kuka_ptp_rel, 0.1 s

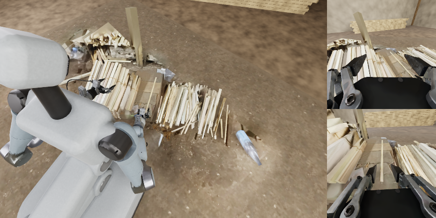R joints -73 75 -8 85 12 2 21, 454 -26 151, 89 23 -40, 26 -97 1, 43. L joints 102 -73 -34 -128 -13 12 0, 422 222 396, 96 -13 -25, -14 -99 -2, 101. Camera -112 -439 1290, 46 21 -86, 41 -91 0

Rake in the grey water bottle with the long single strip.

R: PTP_REL {A1 0.68, A2 -0.14, A3 -1.48, A4 -1.46, A5 0.71, A6 2.26, A7 1.46}
R: GRIP(42.6)
